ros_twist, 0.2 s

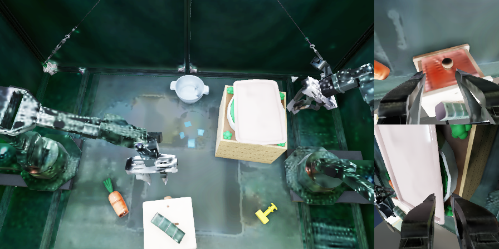R 157 -335 234, -2 61 -79, 0 -79 -61, 22. L -69 69 116, -31 -16 -94, 6 -99 15, 42. Camera -232 -27 927, 41 2 -91, 5 -100 1

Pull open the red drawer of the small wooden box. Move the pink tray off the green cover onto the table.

right_twist: {linear: {x: 0.000, y: -0.001, z: -0.001}, angular: {x: 0.00, y: 0.00, z: 0.00}}
right_gripper: {position: 0.022}
left_twist: {linear: {x: -0.018, y: -0.029, z: -0.028}, angular: {x: 0.24, y: 0.09, z: 0.14}}
left_gripper: {position: 0.042}
